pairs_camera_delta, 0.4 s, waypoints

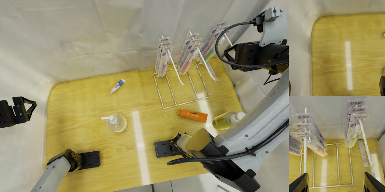R 280 -134 417, -15 -42 89, 98 -17 8, 62. L -382 33 409, -9 -19 98, 99 -15 6, 98. Camera 723, -1 -32 -95

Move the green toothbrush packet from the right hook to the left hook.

R: position x=+59 y=-35 z=+36 rotation rx=-4.9 ry=+1.1 rz=-2.8 grip=-1
